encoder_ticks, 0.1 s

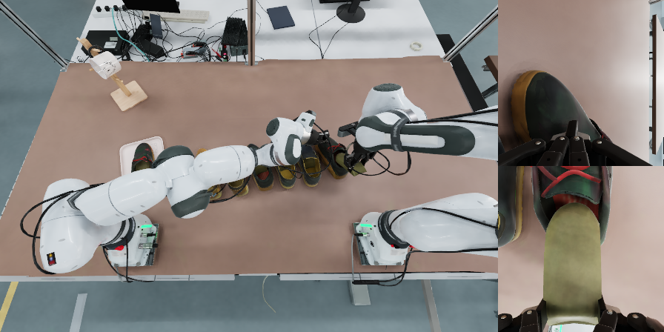R joints 17 -18 5 -160 3 119 -1, 236 -425 150, -37 -13 -92, 35 -94 -1, 54. L joints -72 76 9 -46 -70 167 -15, 392 -338 96, 16 -79 -59, 1 -59 80, 0. Camera -48 16 931, 35 1 -94, 0 -100 -1
2240,1840,2102,231,2086,3402,2039,54,1227,2908,2148,1527,1250,3943,1878,0

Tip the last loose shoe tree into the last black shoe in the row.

2240,1902,2106,228,2082,3509,2046,15,1233,2928,2134,1547,1242,3955,1900,0
